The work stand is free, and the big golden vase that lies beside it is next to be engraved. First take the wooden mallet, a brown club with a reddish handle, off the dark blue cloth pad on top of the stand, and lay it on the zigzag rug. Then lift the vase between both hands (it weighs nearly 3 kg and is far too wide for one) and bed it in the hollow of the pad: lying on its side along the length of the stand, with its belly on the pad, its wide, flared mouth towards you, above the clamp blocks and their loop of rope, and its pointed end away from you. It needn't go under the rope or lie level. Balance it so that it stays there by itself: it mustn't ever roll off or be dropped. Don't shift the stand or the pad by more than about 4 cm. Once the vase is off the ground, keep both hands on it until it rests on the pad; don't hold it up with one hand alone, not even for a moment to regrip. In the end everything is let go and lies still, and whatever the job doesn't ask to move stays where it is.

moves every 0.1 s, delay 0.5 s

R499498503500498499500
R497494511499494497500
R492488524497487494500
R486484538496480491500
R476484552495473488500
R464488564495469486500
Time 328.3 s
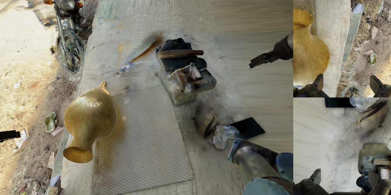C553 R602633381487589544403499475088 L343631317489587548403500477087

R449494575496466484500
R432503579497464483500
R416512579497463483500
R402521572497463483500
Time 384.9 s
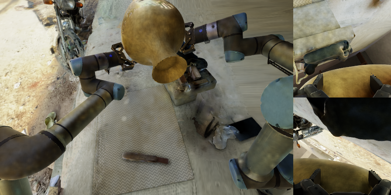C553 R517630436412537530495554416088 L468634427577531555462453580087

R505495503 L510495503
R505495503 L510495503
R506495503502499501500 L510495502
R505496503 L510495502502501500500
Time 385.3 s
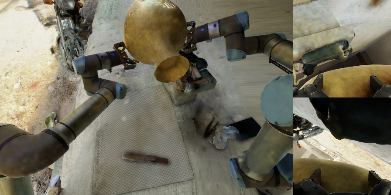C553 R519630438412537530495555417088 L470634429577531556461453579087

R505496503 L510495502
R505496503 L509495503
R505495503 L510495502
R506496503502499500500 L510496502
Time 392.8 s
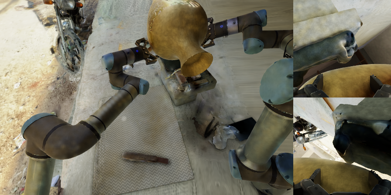C553 R545637452412536531496560420088 L496642443577528558461448576087

R497502500502499501500 L502500498502500500500
R497502499 L502500498
R497502499 L502501498
R498502499 L502500498
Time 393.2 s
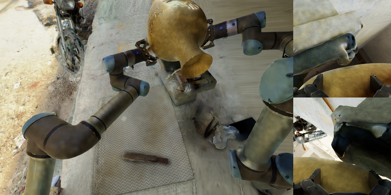C553 R545640453412535531497560420088 L496644443577527558461448575087

R498502499 L502500498
R498501499 L502500498
R498502499 L502501498
R498503499 L502502498
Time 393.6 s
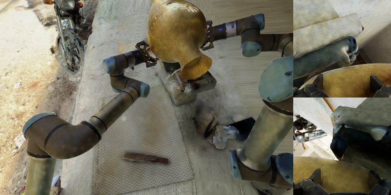C553 R545642453411535531497561421088 L496646443576527559461447575087

R498503499 L502502499
R498503499 L502502499
R498503499 L502502499
R498502499
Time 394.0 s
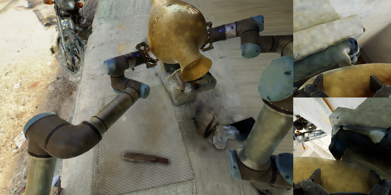C553 R545643453411535531497561421088 L496648443576526559461447575087

R498501499 L501501499
R498501500 L501501499
R498501500 L501501499
R499501500 L501502500
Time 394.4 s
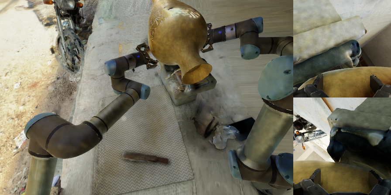C553 R545645453411534531497561421088 L496649443576526559461447575087

R499501499 L501503500
R500502499 L500503500
R500502500 L500502500
R500502500 L500503500
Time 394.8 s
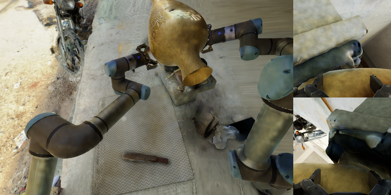C553 R545646453411534530497562421088 L496650443576526559461446575087

R500502500 L500503500
R500502500 L499503500
R501503500 L499503500
L499502500
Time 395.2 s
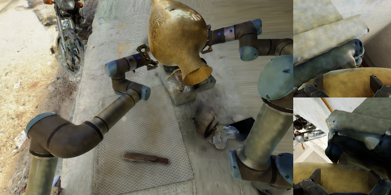C553 R545647453411534530497562421088 L497651443577526559461446575087

L499502500
R501501500 L499503500
R501502500 L499503501
R501503500 L499503501
